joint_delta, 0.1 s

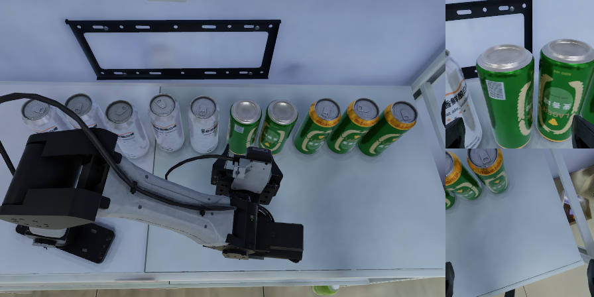R joints -12 77 97 -83 -7 -12, 278 -349 309, 47 2 -88, 4 -100 -1, 98. L joints -77 113 71 -39 -80 -80, 244 -2 149, 96 20 -18, 20 -98 -2, 78. Camera -22 -20 713, 42 11 -90, 33 -94 4

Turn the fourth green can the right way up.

R500500500500500500501 L512525494559478505496
